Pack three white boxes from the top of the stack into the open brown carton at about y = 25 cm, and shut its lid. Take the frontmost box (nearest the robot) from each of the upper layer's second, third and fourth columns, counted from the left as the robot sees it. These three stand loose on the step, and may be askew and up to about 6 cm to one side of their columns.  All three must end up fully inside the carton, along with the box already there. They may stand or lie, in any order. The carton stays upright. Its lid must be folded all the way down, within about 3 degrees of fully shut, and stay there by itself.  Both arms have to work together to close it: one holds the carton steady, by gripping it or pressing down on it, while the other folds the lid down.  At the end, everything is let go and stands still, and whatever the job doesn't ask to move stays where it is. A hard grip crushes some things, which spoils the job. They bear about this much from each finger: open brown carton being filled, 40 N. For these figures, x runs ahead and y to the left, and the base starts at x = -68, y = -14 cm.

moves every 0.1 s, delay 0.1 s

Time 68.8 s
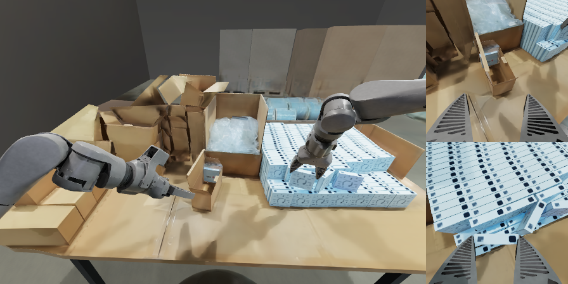C531 R590617385513592537593501464088e623511288 L468617364539574555582499443119e383563261 E500530

R457485492498479500500e493479505
R445493497499473500500e487479514
R441497500499470500500
R440499501498470500500
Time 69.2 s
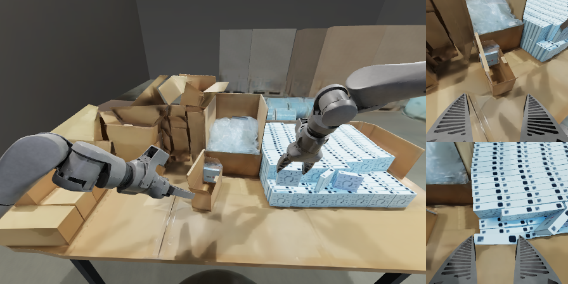C531 R570613384499593537600502499088e619505292 L468617364539574555582499443119e383563261 E500530

R449501503499471499500
R457503502499471499500
R459503504500471500500e485508519
R459503506500472500500e483511520
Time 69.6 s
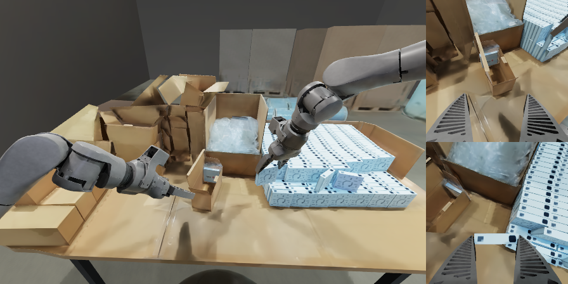C531 R549612387484593534591501540088e612504300 L468617364539574555582499443119e383563261 E500530

R460507504499473500500
R459506506499472500500
R457505507500471500500
R457504508500471500500
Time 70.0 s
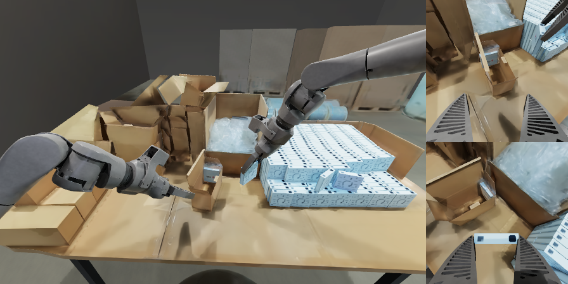C531 R533613390471593525568501573088e603507309 L468617364539574555582499443119e383563261 E500530

R455503507500472501500
R455503507501473501500e469515520
R450504507501481501500e464518520
R447507506499490500500
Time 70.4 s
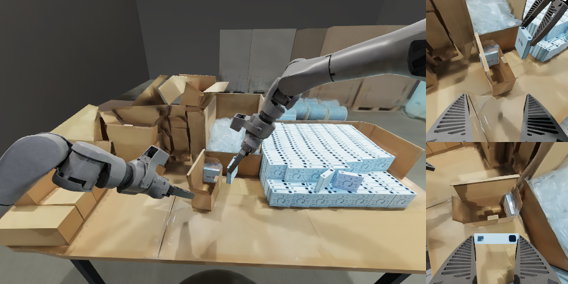C531 R516614394464592514538501592088e590511317 L468617364539574555582499443119e383563261 E500530

R445507505499492500500
R445507504500492500500
R456506502500494500500
R465504501500495500500
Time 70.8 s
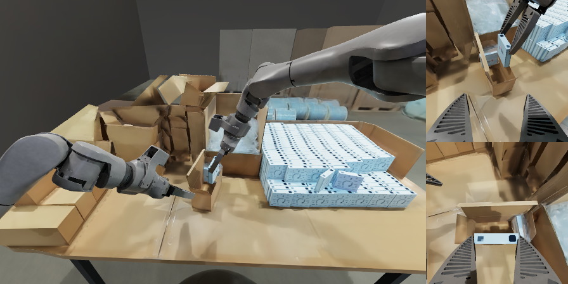C531 R496616397462592510530502595088e576516322 L468617364539574555582499443119e383563261 E500530

R481502501e484512503
R492501499e495508501
R501503498
hold
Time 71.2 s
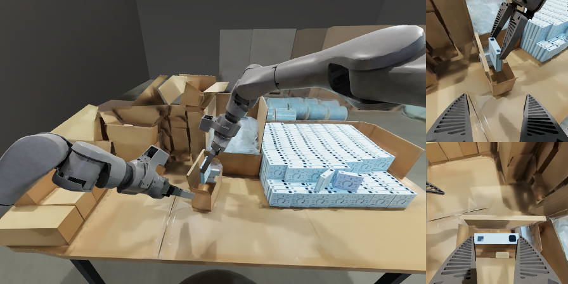C531 R491617397462592509527502596088e570519324 L468617364539574555582499443119e383563261 E500530

hold
hold
R493509501
R485518502
R486528501
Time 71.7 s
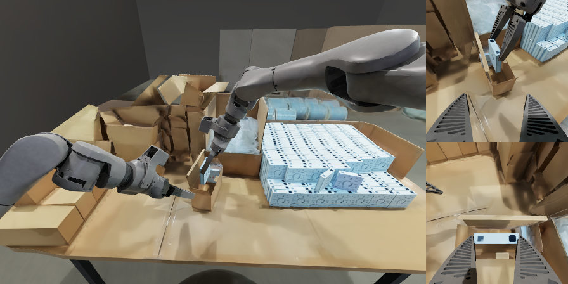C531 R489620398463592509528502596088e568522324 L468617364539574555582499443119e383563261 E500530

R491535500
R497539500
R500540500
R498534500
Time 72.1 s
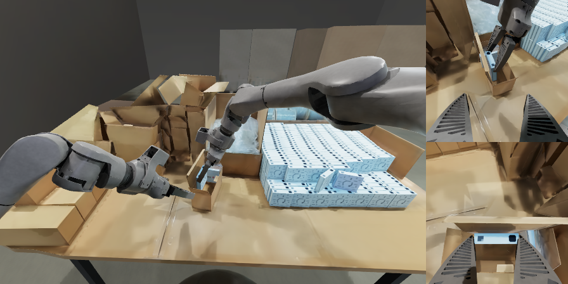C531 R487634398462592509527502596088e563531324 L468617364539574555582499443119e383563261 E500530

R495528501
R496522501
R497519499
R499512499e494513497
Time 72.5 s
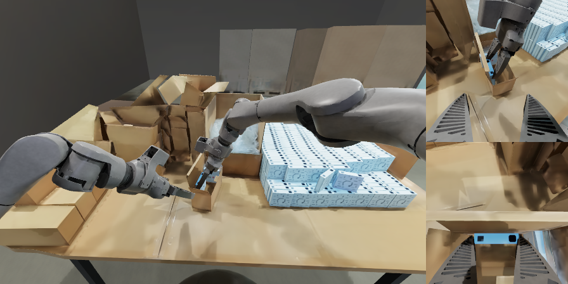C531 R485642399462592509528502596088e560538323 L468617364539574555582499443119e383563261 E500530

R500505499e497508498
R501502499499500500516
R501502499500500500516
R499501500500500500511
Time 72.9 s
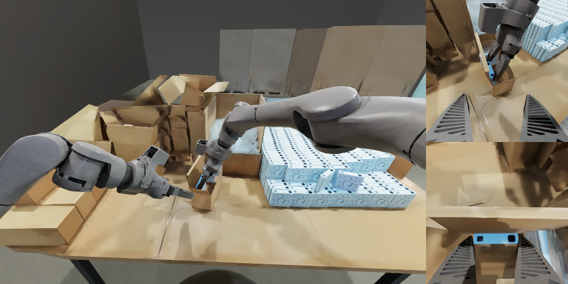C531 R485644399462592509527501596101e559541322 L468617364539574555582499443119e383563261 E500530

hold
hold
hold
hold
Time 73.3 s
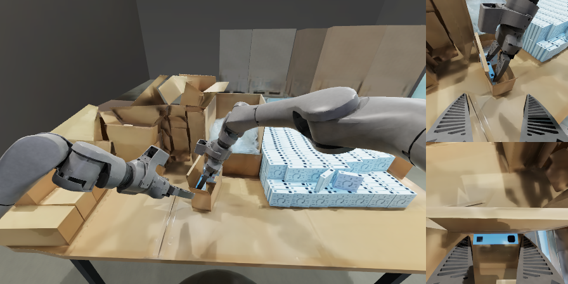C531 R485644398462592509527502596102e561538323 L468617364539574555582499443119e383563261 E500530

R503487499
R506473498
R514459501
R520454501501502500500
R540459501501507500500
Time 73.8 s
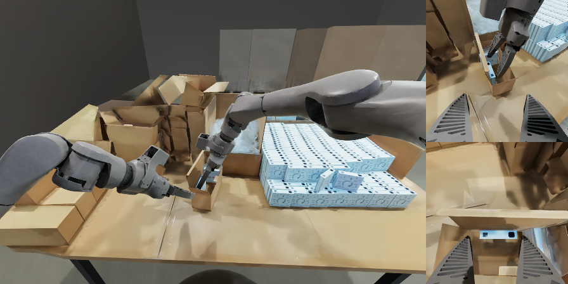C531 R491630396462592509528502596102e572530323 L468617364539574555582499443119e383563261 E500530

R557466499501511500500
R568472498501513500500e564484485
R569473496501512500500e562490479
R567483494500520499500
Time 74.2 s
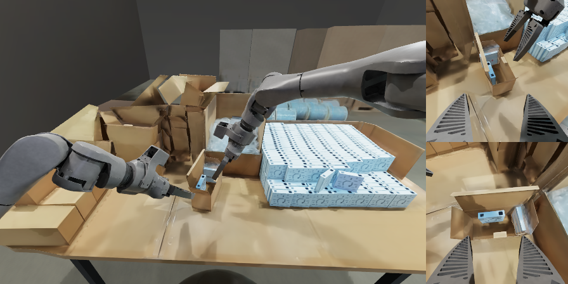C531 R515620394465592517545501589102e591523317 L468617364539574555582499443119e383563261 E500530

R557484494500527500500
R555487490499528499500
R556489490498529499500
R555489490499529499500
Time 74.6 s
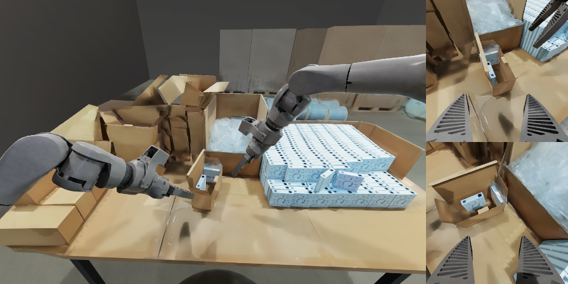C531 R536615390475593528577502564102e607522308 L468617364539574555582499443119e383563261 E500530

R555489490499529499500
R554489492499529499500
R555491493500529499500e525505473
R558491495501525499500e525507471
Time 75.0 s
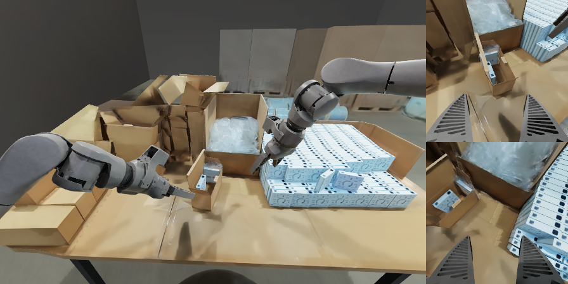C531 R555611386487593534595501532102e617523298 L468617364539574555582499443119e383563261 E500530

R562494493500522500500
R567497495500517500500
R571498497501514500500
R574500497501513500500
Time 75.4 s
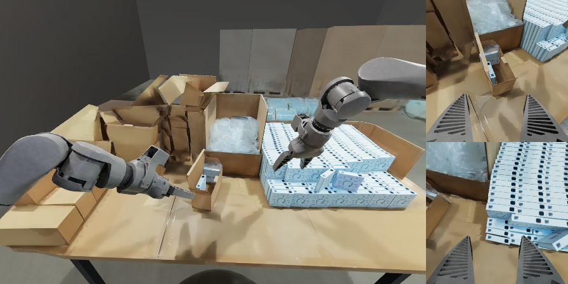C531 R580610384496593537600501508102e625525286 L468617364539574555582499443119e383563261 E500530

R574501497501514500500
R573501497501514500500
R573502496500513500500
R573502496500513500500
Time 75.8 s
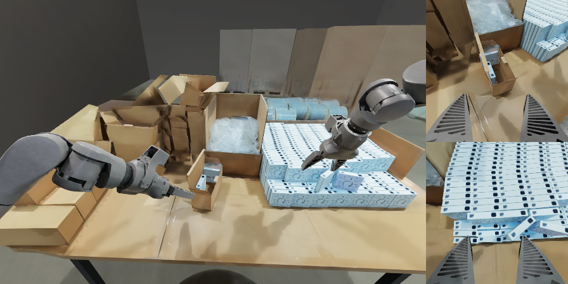C531 R609610382503593538599501490102e629528276 L468617364539574555582499443119e383563261 E500530

R572501497501513500500
R565499498501511500500
R559499498501510500500
R542499499500508500500
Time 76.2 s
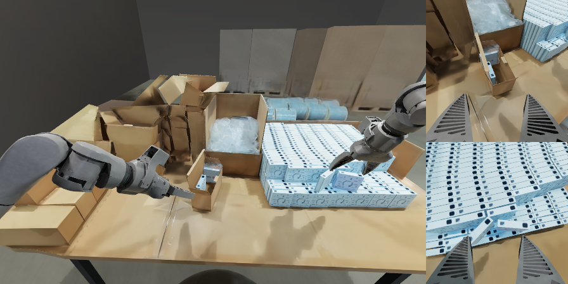C531 R635610381509592538597501474102e630529272 L468617364539574555582499443119e383563261 E500530

R528500498500505500500
R512500500
R505500499
hold
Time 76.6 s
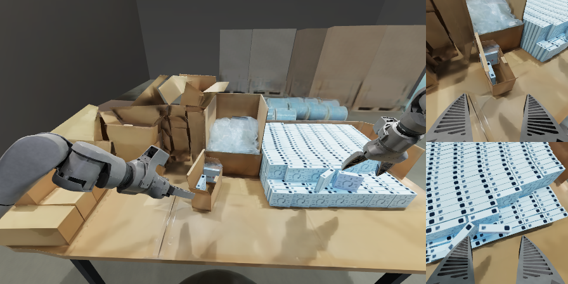C531 R642610381511592538595501470102e631529272 L468617364539574555582499443119e383563261 E500530

hold
hold
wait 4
R501509504
R502519509
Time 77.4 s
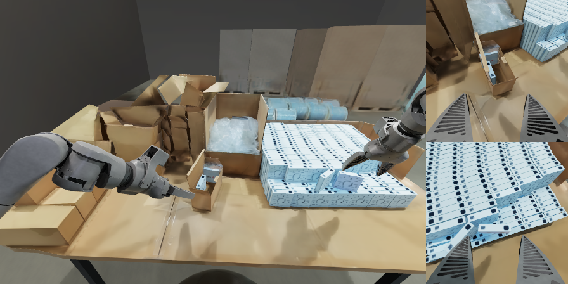C531 R643612382511592538595501470102e630529273 L468617364539574555582499443119e383563261 E500530

R502521508
R502519504
R501515503
R501513503
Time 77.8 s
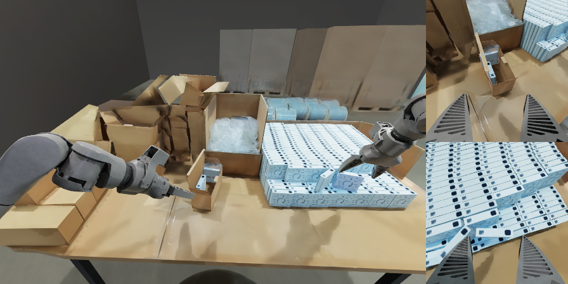C531 R644618384511592538595501470102e630530275 L468617364539574555582499443119e383563261 E500530

R501512503
R501512503
R501513503
R501513502
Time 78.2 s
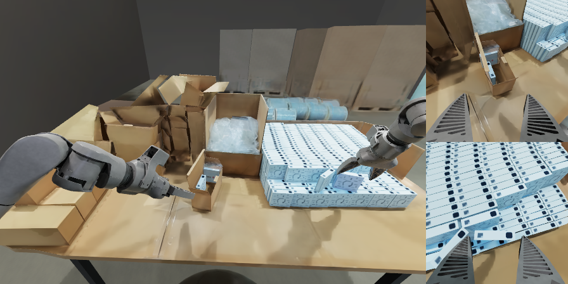C531 R644621386511592538595501470102e629531276 L468617364539574555582499443119e383563261 E500530

R501509500499500500495
R501505499500500500495
R500503499500500500490
R500503498499500500490
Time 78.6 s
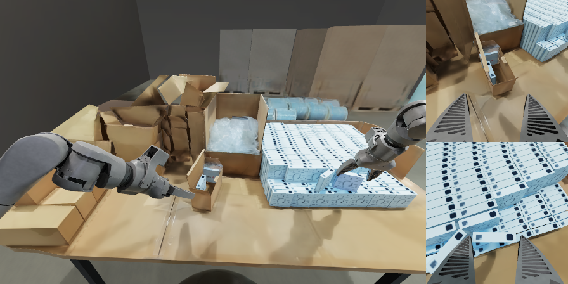C531 R644623387511592538595502470094e629532277 L468617364539574555582499443119e383563261 E500530

R499502499499500500490
R499503498499500500490
R499502498500500500490
R499502498500500500495
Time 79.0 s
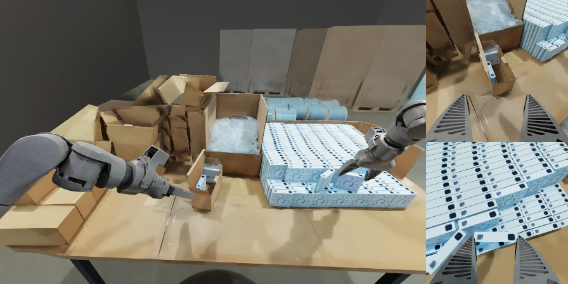C531 R644623387511592538595501470085e629532277 L468617364539574555582499443119e383563261 E500530

R499502499500500500495
R500501499499500500495
R500501499499500500505
R499502498
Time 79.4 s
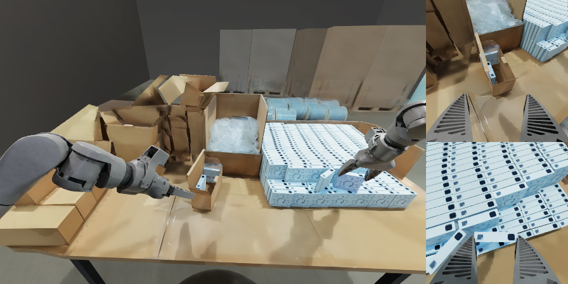C531 R644623387511592538595501470085e629532277 L468617364539574555582499443119e383563261 E500530

R499502498
R500501498
R500502498
R500502498
R500501498
R499489497
R499477496
R499461498
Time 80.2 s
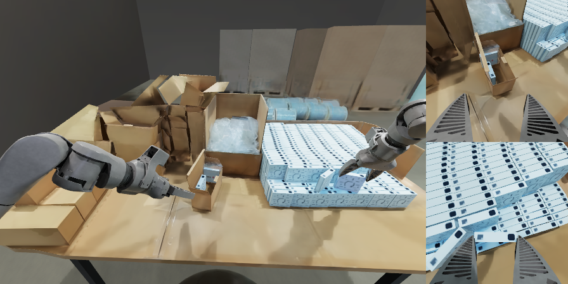C531 R644620385511592536595500470085e629530277 L468617364539574555582499443119e383563261 E500530

R499451500
R494450499
R490451499
R466467501501494500500
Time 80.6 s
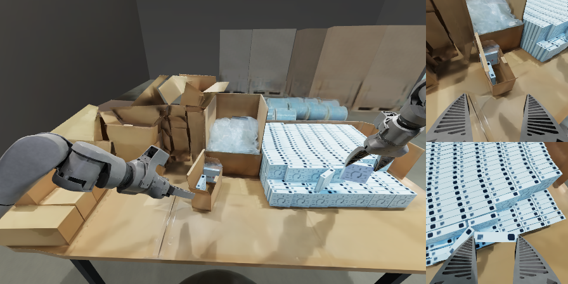C531 R642603383511593536595501469085e629526276 L468617364539574555582499443119e383563261 E500530

R446483502501490500500
R435493501500489501500
R435497500500489500500
R434497500500489500500
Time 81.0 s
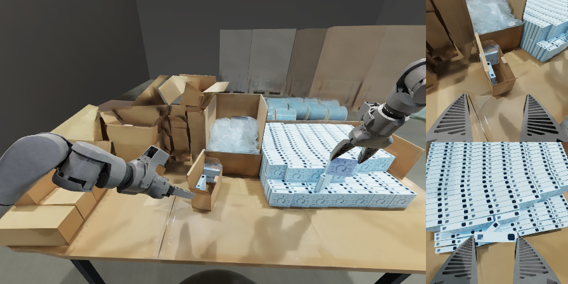C531 R615599383504593537599501486085e629524278 L468617364539574555582499443119e383563261 E500530

R433497500500489500500
R434497501500489500500
R433498500499489500500
R433499500499489499500
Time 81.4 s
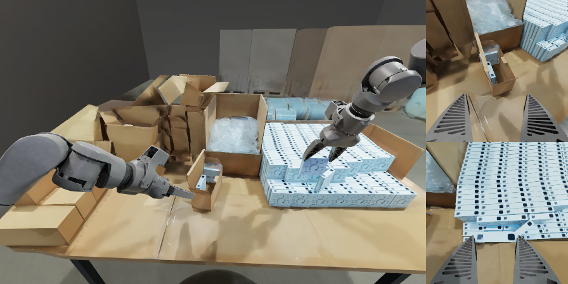C531 R591598383499593537600502499085e627522283 L468617364539574555582499443119e383563261 E500530

R433500499499488499500e486482524
R433503501499487500500e483481526
R433498508501487500500
R442504507501481500500
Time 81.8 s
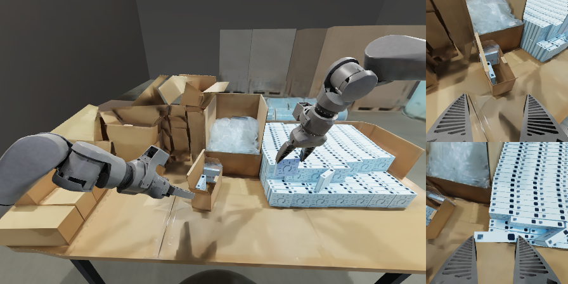C531 R562600385492593535598501520085e620517294 L468617364539574555582499443119e383563261 E500530

R450509506501474501500
R457512507500472500500
R457515506499473500500
R456516506500473500500
